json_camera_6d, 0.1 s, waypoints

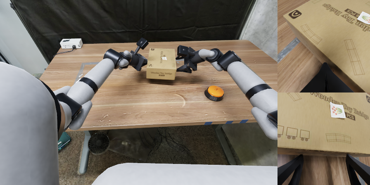R 204 -148 721, -62 14 77, 10 -96 26, 66. L 39 -160 742, 66 -3 75, 62 58 -52, 0. Base. Camera 507, 0 -69 -72
{"right": {"position": [0.204, -0.148, 0.721], "rotation": [-0.778, -0.238, -0.582, 0.102, -0.961, 0.257], "gripper": 0.066}, "left": {"position": [0.039, -0.160, 0.742], "rotation": [0.425, -0.811, -0.403, 0.624, 0.585, -0.518], "gripper": 0.000}, "base": [0.000, 0.000, 0.000]}

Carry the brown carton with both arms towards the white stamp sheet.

{"right": {"position": [0.203, -0.148, 0.721], "rotation": [-0.774, -0.238, -0.587, 0.102, -0.962, 0.255], "gripper": 0.066}, "left": {"position": [0.040, -0.161, 0.742], "rotation": [0.422, -0.809, -0.408, 0.619, 0.586, -0.523], "gripper": 0.000}, "base": [-0.001, 0.010, -0.001]}
